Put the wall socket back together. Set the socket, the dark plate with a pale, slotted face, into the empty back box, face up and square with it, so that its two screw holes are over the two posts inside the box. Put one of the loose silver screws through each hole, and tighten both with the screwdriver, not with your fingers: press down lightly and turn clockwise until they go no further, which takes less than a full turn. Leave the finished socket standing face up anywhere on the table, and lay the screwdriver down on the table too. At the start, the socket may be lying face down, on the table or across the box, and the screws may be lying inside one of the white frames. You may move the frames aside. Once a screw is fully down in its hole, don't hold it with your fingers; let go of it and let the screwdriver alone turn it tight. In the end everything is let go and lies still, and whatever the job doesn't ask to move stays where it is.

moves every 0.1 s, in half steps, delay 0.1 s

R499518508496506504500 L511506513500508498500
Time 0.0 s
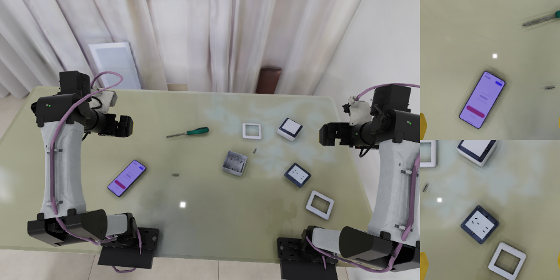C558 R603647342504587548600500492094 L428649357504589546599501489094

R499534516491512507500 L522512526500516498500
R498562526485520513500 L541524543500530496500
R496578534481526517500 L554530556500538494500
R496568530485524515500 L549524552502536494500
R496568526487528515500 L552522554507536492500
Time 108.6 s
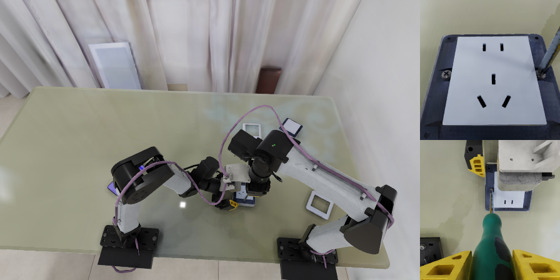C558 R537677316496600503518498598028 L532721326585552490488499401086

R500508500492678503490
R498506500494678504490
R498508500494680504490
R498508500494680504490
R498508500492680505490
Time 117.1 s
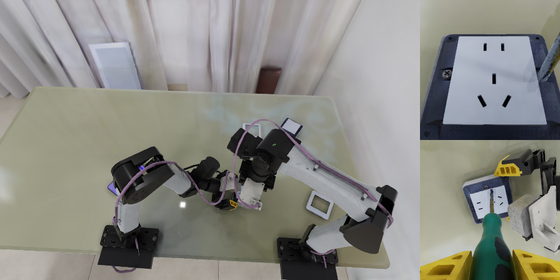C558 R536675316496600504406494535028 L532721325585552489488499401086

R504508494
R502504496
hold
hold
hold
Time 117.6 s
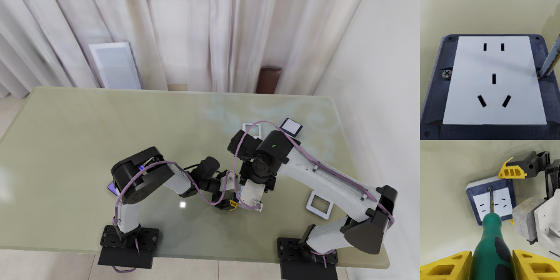C558 R537676315497600503406496535028 L532721325585552489488499401086

hold
R502500500
R506500500
R506500500
R508500501
R506502502
R504502502
R502502504
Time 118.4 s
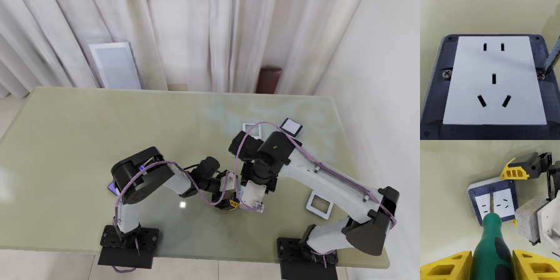C558 R537677315497600503406496534028 L532721325585552489488499401086

R502502504
R502502502
hold
hold
hold
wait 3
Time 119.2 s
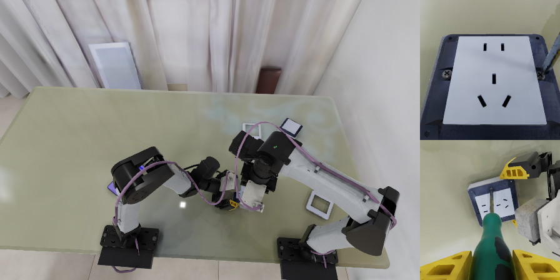C558 R537677315496600503406495534028 L532721326585552490488499401086

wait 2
R500504500
R502508506498506500490
R501508510498512500490
R501508512498516500490
R501510514500520498490
R501508514500510498490
R501512516500502496490
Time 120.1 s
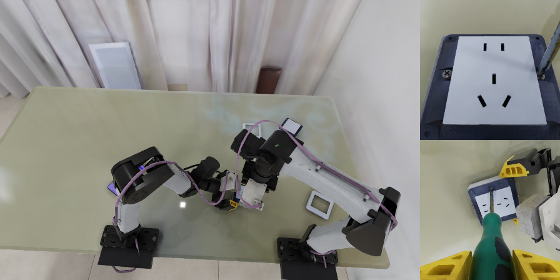C558 R538677316495600502408495539028 L532721326585552490488499401086

R499514516502492496490
R497518514502486496490
R495518508502488496490
R496518502502492496490
R494516496502496496490
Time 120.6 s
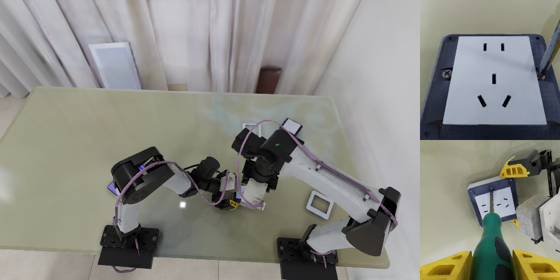C558 R538677316494600502407494536028 L532721326585552490488499401086

R492514495502498494490
R494514498500498494490
R496514500500500494490
R496512502
R496512502
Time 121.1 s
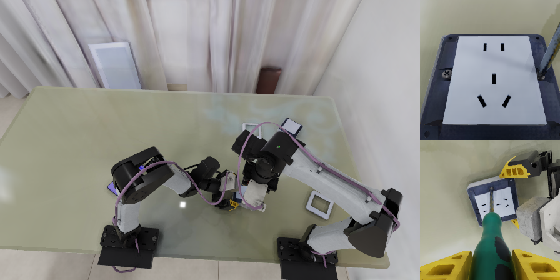C558 R538677316494600503406494534028 L532721326585552490488499401086

R500500500500500500490
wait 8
R500502500
R500504500496548502490
R500506500494596504490
R500506500492636505490
R498508500490656505490
R498508502488666505490
R496510502488674505490
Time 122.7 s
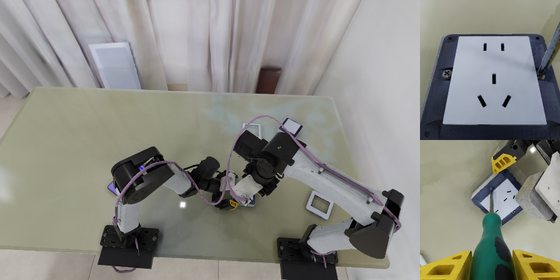C558 R539677315494600504441493581028 L532721326585552490488499401086

R496510504488676505490
R496510504488676505490
R496510504488676505490
R496510504488678505490
R496510504488678505490
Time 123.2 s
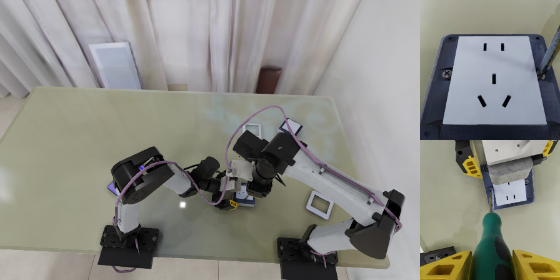C558 R539677315493600504539499592028 L532721326585552490488499401086

R496508506488676505490
R496508506492630503490
R496510506494584502490
R496508506496544500490
R496508506498524500490
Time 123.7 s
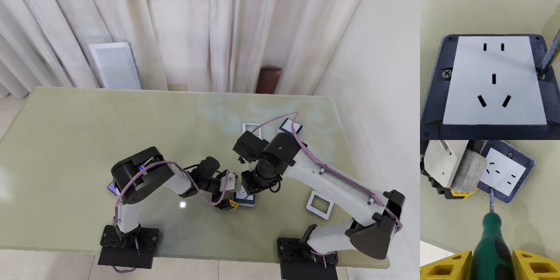C558 R539677315493600504593505536028 L532721326585552490488499401086

R500500500500500500490
R500500500500500500490
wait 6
R500494500
R500488500
R500480500
R500472502
R499464520500504498490
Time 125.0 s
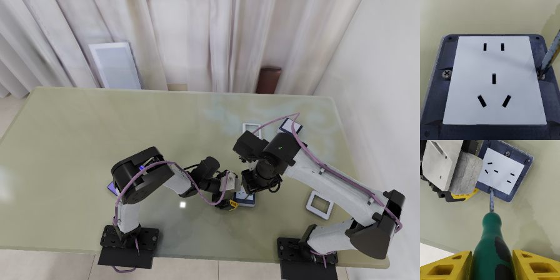C558 R539677315493600504595505531028 L532721326585552490488499401086

R498458534500508498490
R497460544502510498490
R499466540502510498490
R502468532502508498490
R504470526504506498490
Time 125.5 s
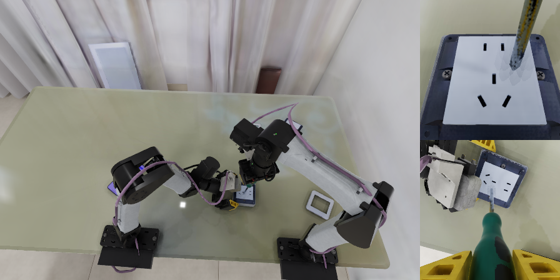C558 R537673321495600503596504526028 L532721326585552490488499401086

R505474518
R505478510506454498490
R505482508508408497490
R505482508510368497490
R503482508512348497490
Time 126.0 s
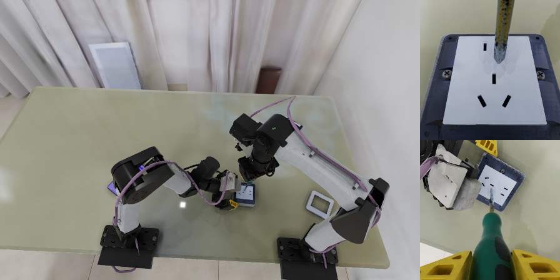C558 R537672323496600502589503546028 L532721326585552490488499401086

R503482508512338497490
R501482508512332495490
R501482508512330495490
R502482506512328497490
R500482506510328497490
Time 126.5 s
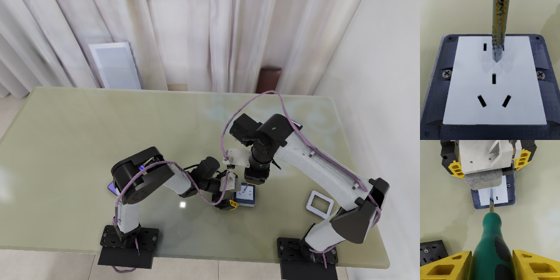C558 R538672323497600502514499599028 L532721326585552490488499401086

R500482504510328497490
R500482504510328497490
R500482504510326497490
R499486508508374499490
R501490512506422498490
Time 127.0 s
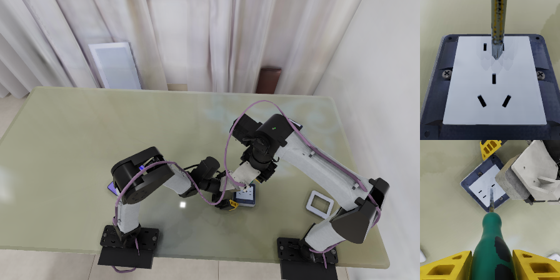C558 R538672323497600502424497565028 L532721326585552490488499401086

R501490512504462500490
R501494514504482500490
R501496514504492500490
R503496514
R503496512
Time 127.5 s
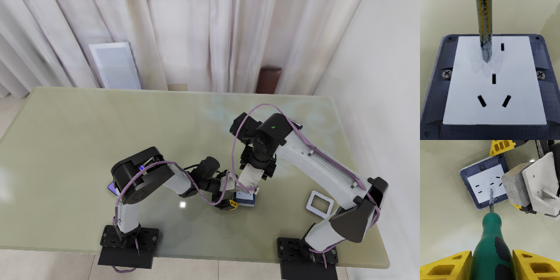C558 R538673325497600502411497546028 L532721326585552490488499401086

R503496508
R504496504
R504496502
R504496502
R504496502
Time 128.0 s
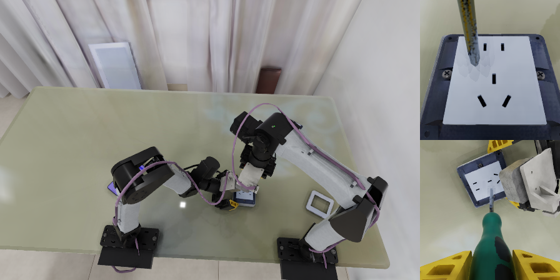C558 R538673326497600503411496545028 L532721326585552490488499401086

R504496502
R502496500
R502496500
R500496498
R500496498
R500496500
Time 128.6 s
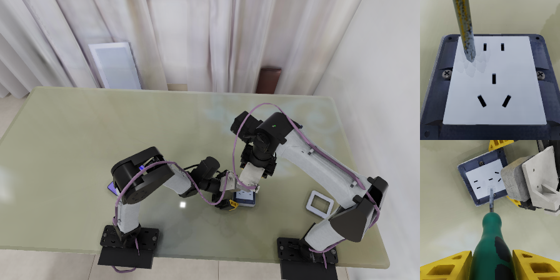C558 R538673326498600503411496545028 L532721326585552490488499401086

R500496500
hold
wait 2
R500502506500502502490
R501506512500504502490
R501510518500506502490
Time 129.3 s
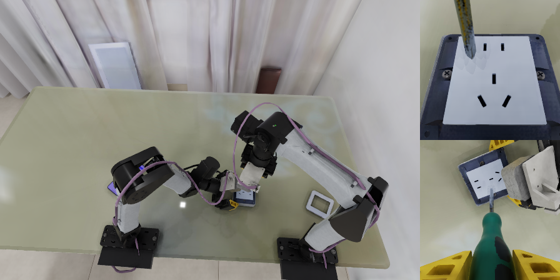C558 R539673326498600503411496545028 L532721326585552490488499401086

R499512520
R495510516
R495510516502502502490
R495510516
R495510514
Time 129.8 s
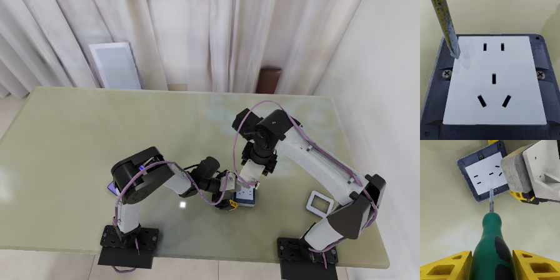C558 R540674329498600503412497548028 L532721326585552490488499401086

R495510514502502502490
R495510512
R497512512
R497514510
R498514506
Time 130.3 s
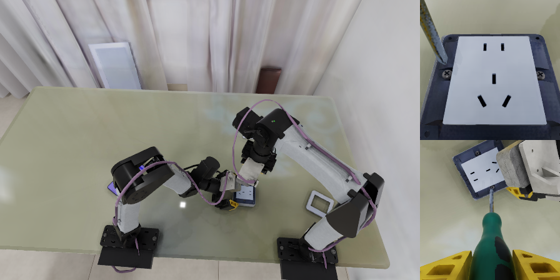C558 R540675331498600504413496549028 L532721326585552490488499401086

R498516504
R498516502
R498514500
R498514500
R500514500
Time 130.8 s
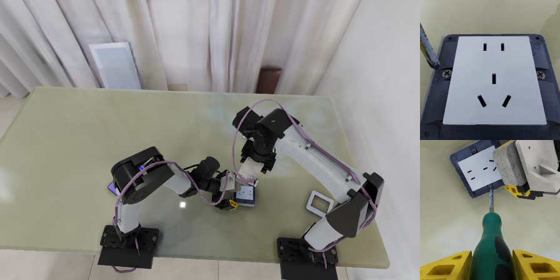C558 R539675331497600504413496549028 L532721326585552490488499401086

R500510500
R498506500
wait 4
R496502496500508502490
R493502489500514502490
R491502485500520502490
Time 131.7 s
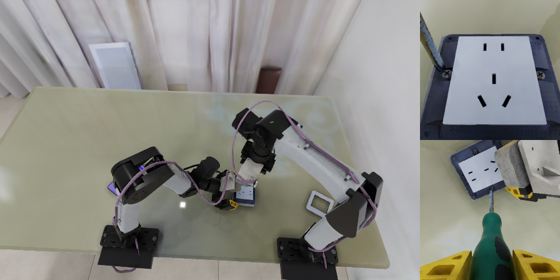C558 R539676331498600504413496550028 L532721326585552490488499401086

R491502483498522502490
R489502481498512502490
R487502479498500502490
R491500481498490502490
R491498483498486502490
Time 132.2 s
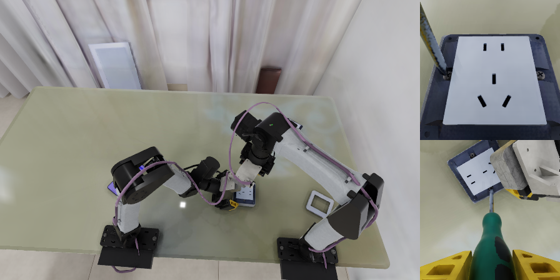C558 R539677330498600505417496555028 L532721326585552490488499401086

R495500490496488502490
R498500496496490502490
R500500500496492502490
R502500506496494502490
R502504504
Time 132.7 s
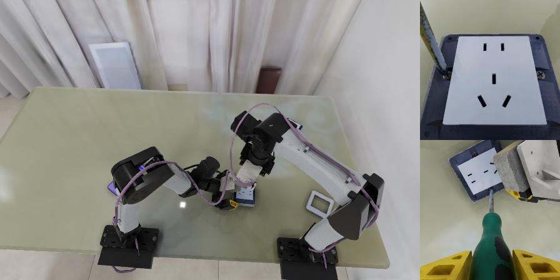C558 R539677330498600505414496550028 L532721326585552490488499401086

R500504504
R498502502
R498504502
R498504502
R500500500500500500490
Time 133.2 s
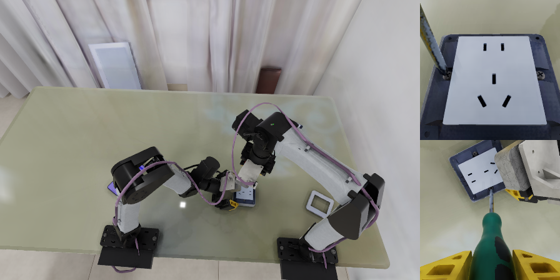C558 R539677330497600505413495549028 L532721326585552490488499401086

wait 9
R502500496500506500490
R505502490500512500490
R507502486500518500490
R509500483500522502490
R509500483498512500490
R511500481498500498490
R509500483498490498490
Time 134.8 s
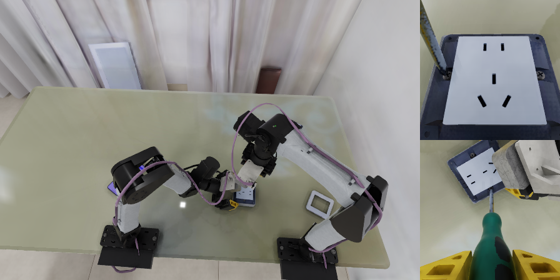C558 R540677330496600506417494555028 L532721326585552490488499401086

R509500483498486496490
R507498488496486496490
R504498494496490496490
R502498500496492496490
R500498504496494496490
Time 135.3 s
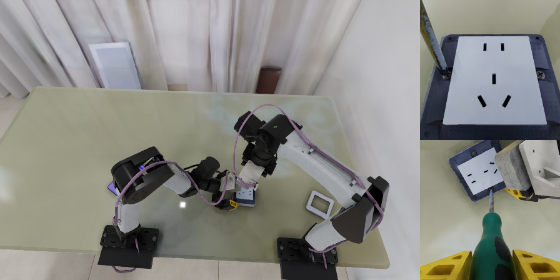C558 R540677330496600506414493551028 L532721326585552490488499401086

hold
hold
hold
hold
R500500500500500500490
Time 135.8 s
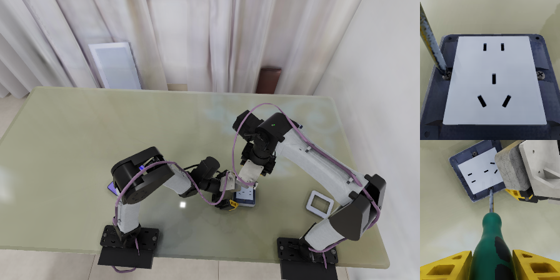C558 R539677330497600505413495549028 L532721326585552490488499401086

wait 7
R503500492500510500490
R505500486500520502490
R507500480498534502490
R512500477498544502490
R510500473496548502490
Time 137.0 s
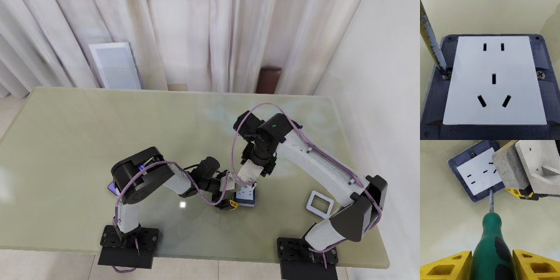C558 R540677330496600506418494557028 L532721326585552490488499401086

R510500471496550502490
R510496475496552502490
R510500477494552502490
R507504484494538500490
R505502492494524500490
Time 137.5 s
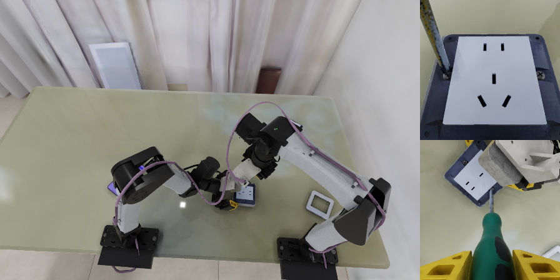C558 R540677329496600507437492577028 L532721325585551489488499401086

R502502496494514498490
R500502502494508498490
R497502508496506498490
R497500510496504498490
R497500508
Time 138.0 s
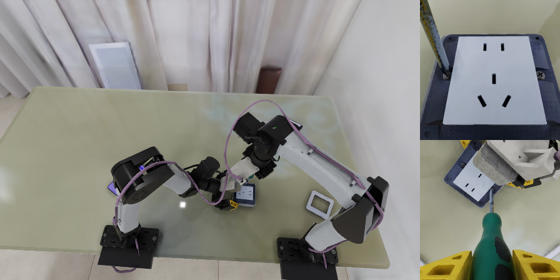C558 R540677329497600506442493581028 L532721325585552489488499401086

R498500506
R500500504
R500498504
R500500500500500500490
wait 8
R500502500
R500504500498548502490
R500506500498596506490
R500506500495636508490
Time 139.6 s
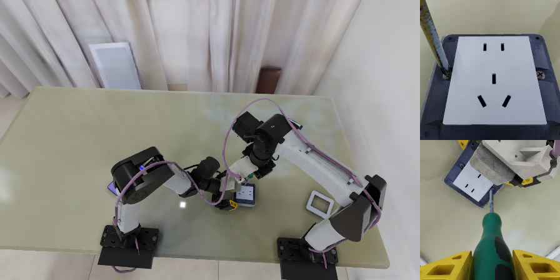C558 R539677330497600505450494586028 L532721325585552489488499401086

R500506500495656510490
R500508500493666510490
R500508502493672510490
R500510502493674510490
R500508502493676510490
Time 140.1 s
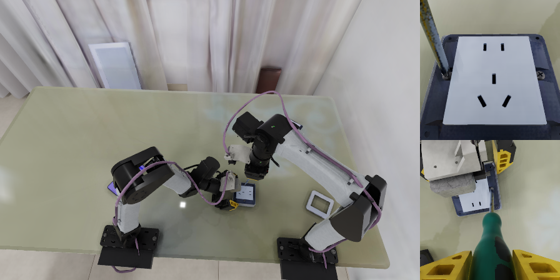C558 R539677330497600505537496593028 L532721325585552489488499401086

R500510502493678510490
R500510504493678510490
R500510504493680510490
R502510504493680510490
R502510502493678508490
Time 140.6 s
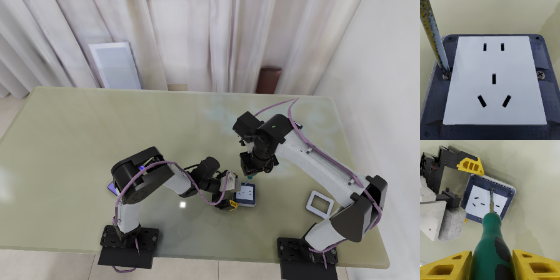C558 R539677330496600506599503516028 L532721325585552489488499401086

R500510502493678510490
R500512504493678508490
R502512504493678508490
R502510504496630506490
R502510502496584502490
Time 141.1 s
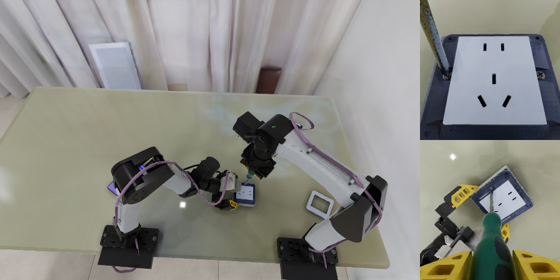C558 R539677330496600506565507424028 L532721325585552489488499401086

R502510502498546500490
R502510502498524500490
R500500500500500500490
R500500500500500500490
hold
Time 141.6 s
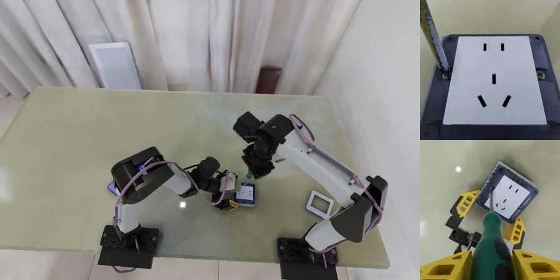C558 R540677330496600506544507410028 L532721325585552489488499401086

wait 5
R500494500
R500488500
R500480500
R500472500
R501458480500494500490
R501446462498490500490
R503454464500444496490
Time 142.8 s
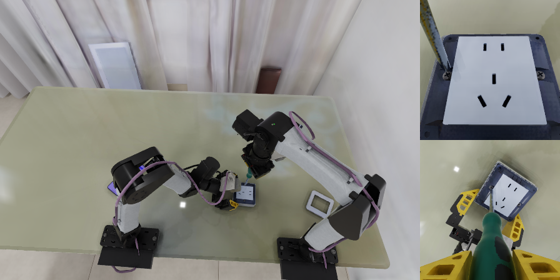C558 R539675329497600505544506410028 L532721325585552489488499401086

R502464472504398496490
R505476484506360494490
R505480490508342497490
R500480494510330499490
R500480496510326499490
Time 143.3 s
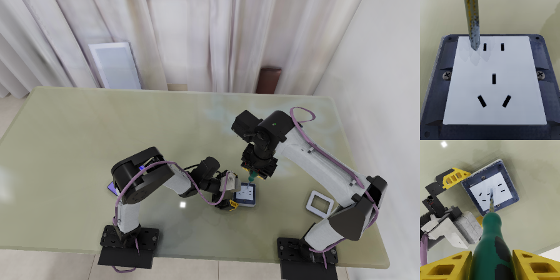C558 R539673326498600502588502453028 L532721325585552489488499401086

R498480496510324499490
R498480498512322499490
R498480498512322499490
R496478498512320499490
R496480498512320499490
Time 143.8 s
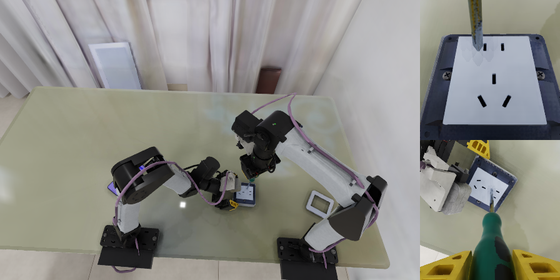C558 R539673326498600501586501551028 L532721325585552489488499401086

R496478500512320499490
R498480500512320499490
R498478500512320499490
R498480500512320499490
R498480500512320499490
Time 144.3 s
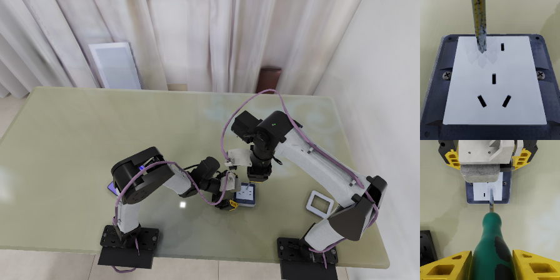C558 R539673325498600501500499600028 L532721325585552489488499401086

R498480500512320501490
R498478498512320501490
R498484502510370501490
R500488506508420503490
R500488506508458503490
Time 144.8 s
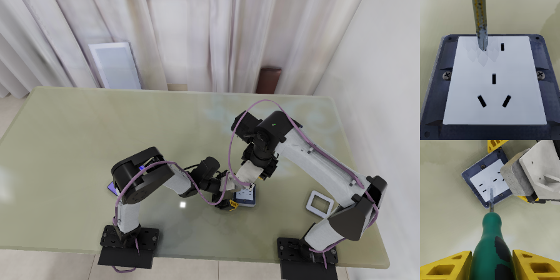C558 R539673325499600501419499558028 L532721325585552489488499401086

R499492508506478502490
R501496508506488502490
R503496508506494502490
R503498508
R504498506
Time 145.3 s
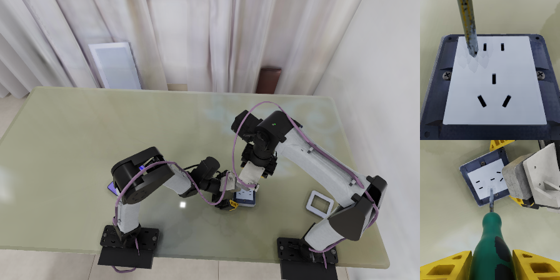C558 R539673326498600502412497548028 L532721325585552489488499401086

R504496502
R504494502
R504494500
R504492500
R504492500
R504492500
